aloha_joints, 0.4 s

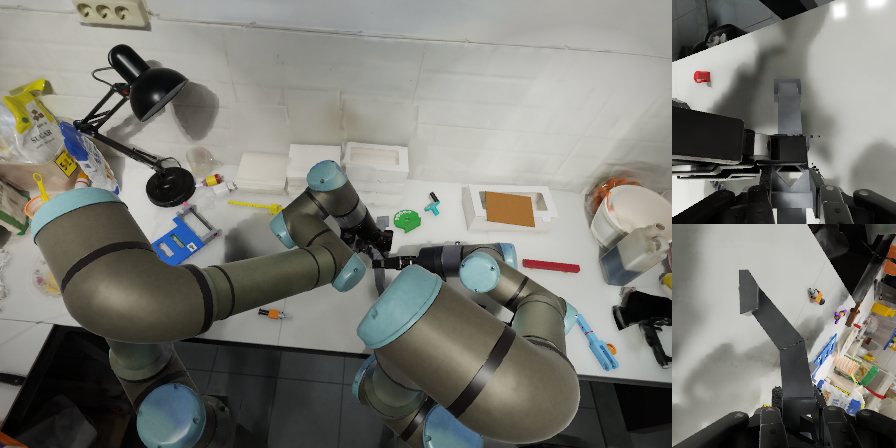R joints 52 -93 135 -91 -38 -78, 396 -137 148, 15 87 -46, -43 48 76, 25. L joints 43 -78 113 -144 -112 -40, 418 -136 157, -7 -46 -89, 16 87 -47, 31. Camera -96 -38 1053, 56 2 -83, 6 -100 2
[0.745, -1.362, 1.981, -2.518, -1.949, -0.701, 0.36, 0.916, -1.624, 2.350, -1.588, -0.671, -1.359, 0.29]

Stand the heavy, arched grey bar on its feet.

[0.745, -1.362, 1.981, -2.518, -1.950, -0.700, 0.00, 0.916, -1.624, 2.350, -1.587, -0.670, -1.359, 0.46]
